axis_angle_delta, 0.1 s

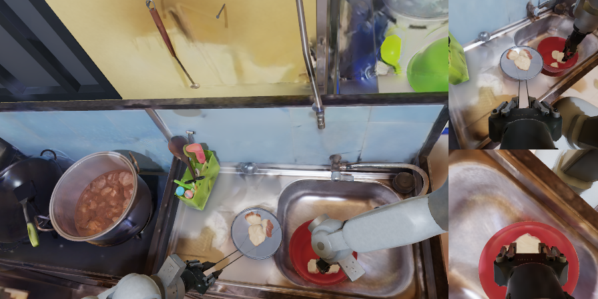R 340 -177 56, -1 -1 -100, -34 94 0, 48. L 375 139 223, 29 -42 -86, -82 -58 0, 26. Camera 148 -70 1158, 54 10 -84, -18 -95 -24

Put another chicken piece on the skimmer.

right position: 1.0 0.9 5.8; rotation: 0.70 -0.70 -0.09 0.7; gripper: 4.1
left position: 0.0 0.0 0.0; rotation: -0.05 -0.43 -0.90 0.1; gripper: 0.0
